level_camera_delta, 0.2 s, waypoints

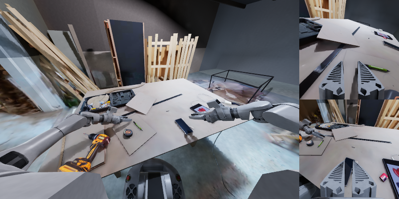R 328 470 478, -51 64 57, 74 0 67, 29. L -206 583 562, 60 58 55, 76 -20 -62, 58. Base. Camera 612, 0 55 84, 100 1 0

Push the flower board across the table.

R500500500500500500501 L511498488500500500501 B500500500
